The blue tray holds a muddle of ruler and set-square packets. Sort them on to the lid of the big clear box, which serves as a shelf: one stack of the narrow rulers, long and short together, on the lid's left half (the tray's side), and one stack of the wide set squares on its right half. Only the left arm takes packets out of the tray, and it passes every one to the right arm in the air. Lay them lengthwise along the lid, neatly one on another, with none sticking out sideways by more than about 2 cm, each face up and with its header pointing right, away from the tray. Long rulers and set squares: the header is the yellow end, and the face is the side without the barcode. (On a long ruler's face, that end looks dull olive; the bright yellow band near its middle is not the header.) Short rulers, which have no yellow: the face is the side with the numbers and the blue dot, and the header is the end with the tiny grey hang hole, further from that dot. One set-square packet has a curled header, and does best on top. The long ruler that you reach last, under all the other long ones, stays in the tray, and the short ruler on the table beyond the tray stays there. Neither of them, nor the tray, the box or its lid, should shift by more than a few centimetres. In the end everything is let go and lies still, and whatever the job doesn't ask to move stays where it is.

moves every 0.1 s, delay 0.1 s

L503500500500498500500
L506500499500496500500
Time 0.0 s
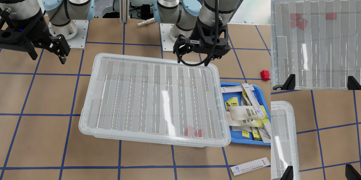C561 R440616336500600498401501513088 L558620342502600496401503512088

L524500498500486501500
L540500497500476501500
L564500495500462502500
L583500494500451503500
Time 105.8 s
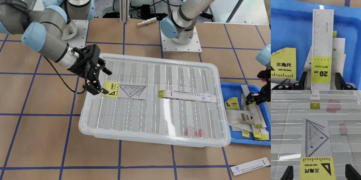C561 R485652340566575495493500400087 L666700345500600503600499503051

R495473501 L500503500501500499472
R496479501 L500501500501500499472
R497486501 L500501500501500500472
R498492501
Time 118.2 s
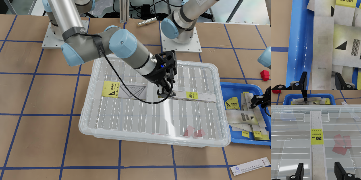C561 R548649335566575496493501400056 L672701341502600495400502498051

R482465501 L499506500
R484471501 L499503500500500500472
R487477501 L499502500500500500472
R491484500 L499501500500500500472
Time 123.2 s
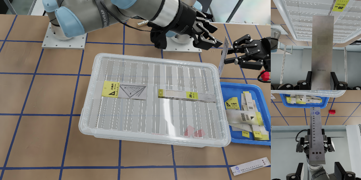C561 R569592347591542502498500600056 L584613347406535498503501400034

hold
hold
R502502500
R505505499501501500500
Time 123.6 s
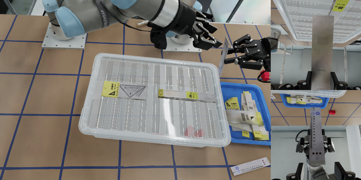C561 R570593347590543502497500600056 L584613347406535498503501400034

R512511499
R518516499
R524519499
R528518499501501500500
R526515500
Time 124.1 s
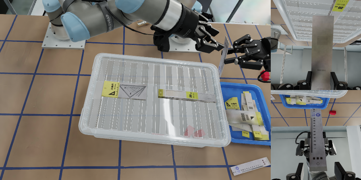C561 R574596346590543502498499600056 L584613347406535498503501400034

R523512500
R516508500
R511505500
R507503500500500500467
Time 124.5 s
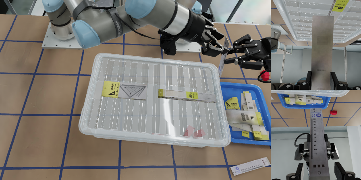C561 R579599346590543502499499600056 L584613347406535498503501400034

R505501500500500500467
R503500500500500500467
R502500500
R501500500500500500476
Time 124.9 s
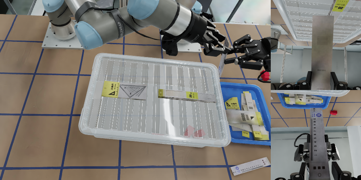C561 R579599346590543502499499600034 L584614347406535498503501400034

R501500500500500500489
R501500500500500500489
R501500500500500500466 L500500500500500500522
R501500500500500500466 L500500500500500500522
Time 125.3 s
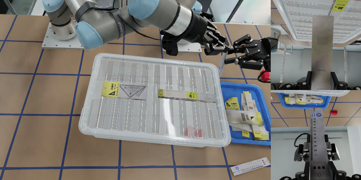C561 R580599346590543502499499600034 L585614347406535498503501400034

R500500500500500500466 L502500500500500500522
L503499500500500500522
L518494500500500500516
R499500499 L532490499
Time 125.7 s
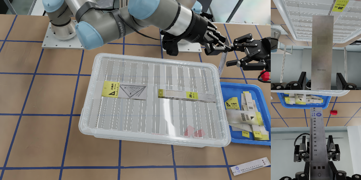C561 R580599346590543502499499600034 L585613347406535498503501400056

R489502495 L559486495500500498500
R479504492 L580483490500500496500
R464510486496498500490 L591492485500500485531
R453514483492496501490 L596501481500500476531
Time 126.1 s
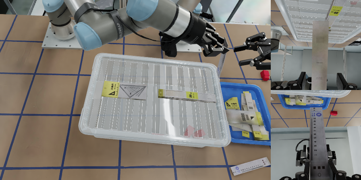C561 R577601345590543502498499600034 L600610345407537498503500400056

R445522480481491502490 L594525478501500464531
R440529478471486504490 L593545476501500455531
R439536478456478506490 L590564475501500449520
R439541478444472507490 L588576474501500446506
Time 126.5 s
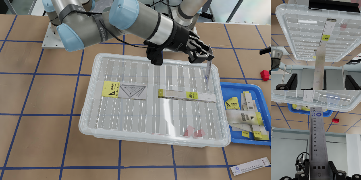C561 R564607340589546502490516598034 L622617341423564499502500400087

R449544482435465509490 L573583478501499444500
R460546486429461510490 L559585482500499443500
R473547491426456511490 L540583488500499445500
R483549495423452512490 L525580493500499446500
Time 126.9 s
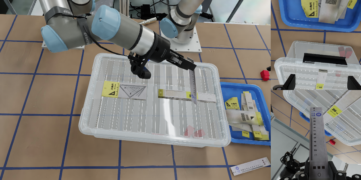C561 R552618336585553500460564566034 L640641335465594500502501400087

R489550497422448512490 L514562496500499456500
R493552499420445513490 L508545498500499466500
R496555500420442514490 L504527499499499478500
R498557500420439515490 L502515500499500487500
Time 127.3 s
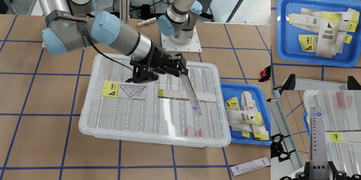C561 R550628335580560499440580504034 L643653335496600500502500400087

R499557500420436515490 L500507500500500493500
R499558500420433516490 L500503500500500497500
R499556500423432516490
R499555501425431516490
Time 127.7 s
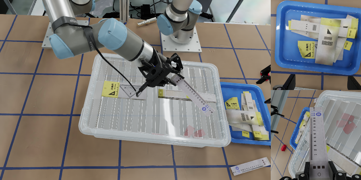C561 R550639335574568497445557439034 L643655335500600500502500400087

R499549501434436515490
R499543501441441514490
R499534501454453511490
R499525501467465509490
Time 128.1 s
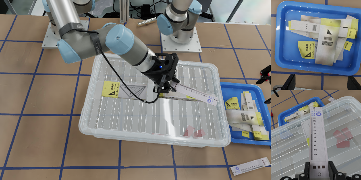C561 R550648335568573496475518405034 L643655335500600500502500400087

R500516501480479506490
R500509501489488503490
R500505501495494502490
R500503500498497501490
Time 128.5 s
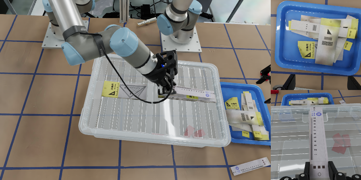C561 R550652335565575495492501400034 L643655335500600500502500400087

hold
hold
hold
hold
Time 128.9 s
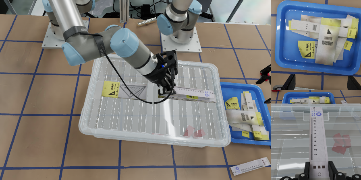C561 R550652335565576495493500400034 L643655335500600500502500400087

hold
R500501500 L501500499500499499500
R500502500 L503500498500497499500
R500506500 L507500494500488499500
R500509500 L512500490500480499500
R500512501 L515501487499464499500
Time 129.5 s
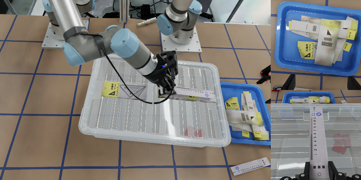C561 R550653335565576495493500400034 L644654334500600500508500400087

R500513501 L518501485499450499500
R500512501 L519502484499435499500
R500510501 L520502484498425499500
R500508500 L517502487498417499500
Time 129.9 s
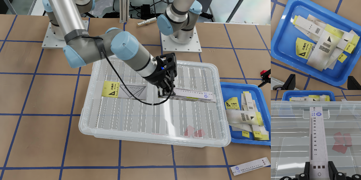C561 R550656335565576495493500400034 L648654330502600499549499413087

R500505500 L514502489497414499500
R500504500500500500522 L509502493497411499500
R500503500500500500522 L506503496496410499500
R499502501500500500522 L503515498496409499500
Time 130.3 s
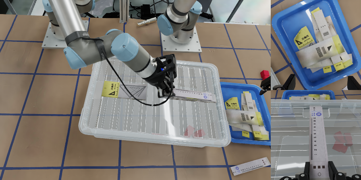C561 R550657335565576495493500400034 L651654328504600498597496474087

R499501501500500500522 L502526499495408499500
R499501501500500500521 L500546500495406500500
R500500500500500500507 L500562500494405500500
L499575500494405500500
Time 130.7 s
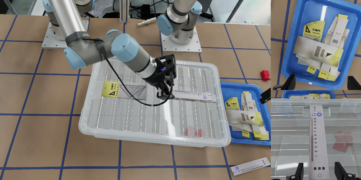C561 R550657335565576496493500400056 L652662327506600498590496544087

L499584501494405500500
L499589501494413500500
L499592501494420500500
L499589502495437500500
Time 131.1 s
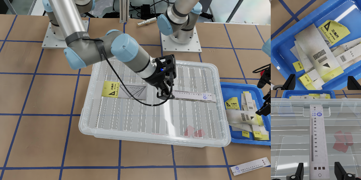C561 R550657335565576496493500400056 L652678327507600497548499588087

L499584502496453500500
L498564502498470500500
L498547502499483501500
L498529502500491501500
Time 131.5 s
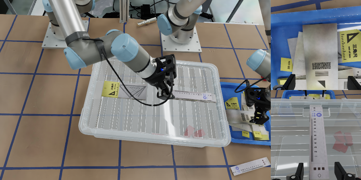C561 R550657335565576495493500400056 L652697327509600497512502599087

L498517502500496501500
L499510501
L499506501
L499504501
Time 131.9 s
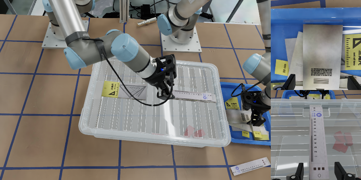C561 R550657335565576495493500400056 L652699327508600497509502600087

L499503501
L499503501
L499502501
hold
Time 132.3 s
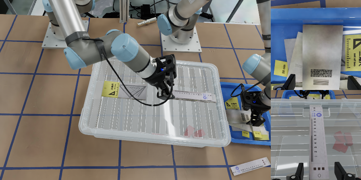C561 R550657335565576495493500400056 L651700327508600497509502600087

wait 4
R500498500 L500501500
R500496500 L501503500
R499489500 L501507499
R499482500 L501512499
R496473500 L501515499
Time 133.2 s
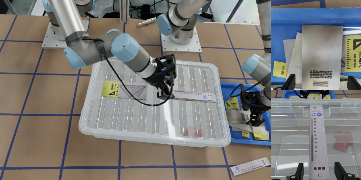C561 R550656335565576496493500400056 L651701327508600497509502600087

R492468500 L501518500
R488465500 L501516500
R484463500 L501514500
R482464500 L501509500
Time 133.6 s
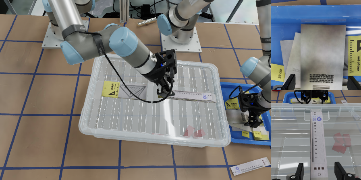C561 R548649335565576496493500400056 L652705327508600497509502600087

R481464501 L501506500
R484471501 L501503500500500500474
R487477500 L501502500500500500474
R491484500 L500501500500500500474
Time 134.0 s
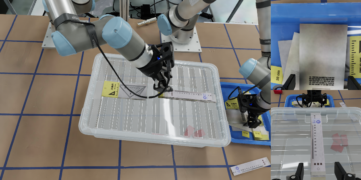C561 R543642336565576496493500400056 L652706327508600497509502600082

R495490499
R497493499 L500500500500500500486
R498495499 L500500500500500500489
R499496499 L500500500500500500489
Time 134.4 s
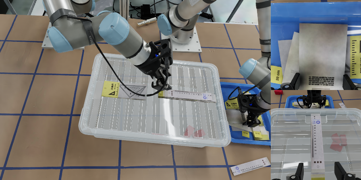C561 R542641336565576496493500400056 L652706327508600497509502600073

R499496499 L500500500500500500489
R500497499
R500498500
hold
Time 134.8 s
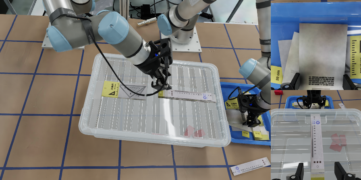C561 R542640336565576496493500400056 L652706327508600497509502600073

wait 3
R500496500 L500497500
R500491500 L500495500
R500472500500500500532 L500479500
R501454500500501500532 L500464500
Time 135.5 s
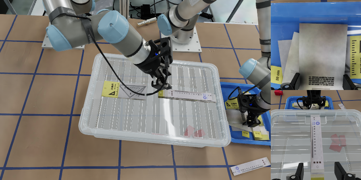C561 R542637336565576495493500400056 L652705328508600498509502600073

R503436501503504499532 L500438499
R506423502506507498532 L500418499
R511415505514515496523 L497402500500506502490
R516411507522523494508 L494392501500512504490
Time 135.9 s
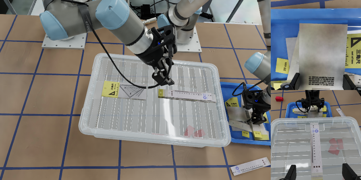C561 R543622336566575495489503401088 L652692327507600498509502600073

R521411509534535491500 L484386504500525509490
R524412511544544489500 L476383507499536514490
R527427512553550487500 L463382511496550519490
R528442512559554486500 L454381514493561524490
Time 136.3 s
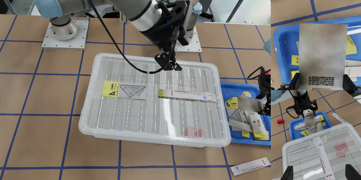C561 R548601337570571496462533414087 L648665328498600497531503595073

R529462512564555486500 L445380517487570527490
R530477512568556486500 L439380518482575529490
R531488511571556487500 L436387519476577529490
R532495511575556487500 L433394520470577530490
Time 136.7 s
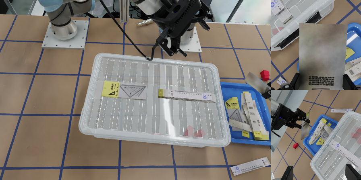C561 R554592340577564497440570462087 L635638332473596496575523562073

R533500512579556487500 L432414520463577530490
R534502512582556487500 L431431520458576531490
R535502512586555487500 L429451521451574532490
R536503513590555486500 L428466521445573533490
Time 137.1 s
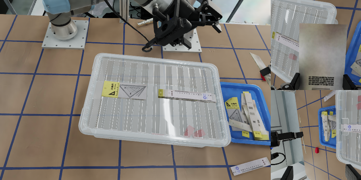C561 R560591342582558499444579525087 L620620336449586496586552504073

R536503513591553487500 L426477521437571533490
R536502513592551487500 L425483522431569535490
R533503512586546488500 L423488522425565535490
R530503511580541489500 L422491523420561536490
